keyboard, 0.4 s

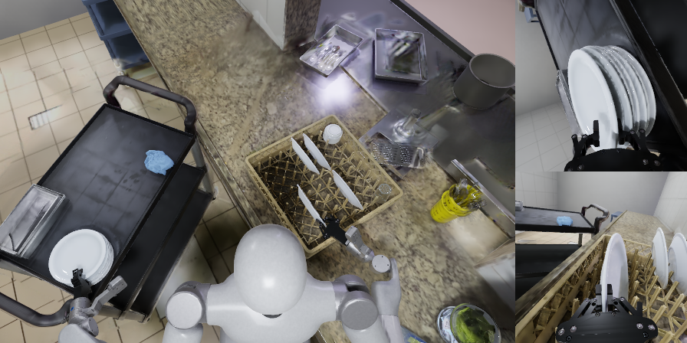R 236 1150 406, -74 6 67, 65 -19 74, 7. L -630 1176 206, -42 52 75, 26 85 -45, 24. Camera 1308, 0 88 47, 100 0 0

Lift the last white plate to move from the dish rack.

R> a5 r20 s7 i5 q2 j3 x7 L> a1 f2 w2 k13 l7 x1
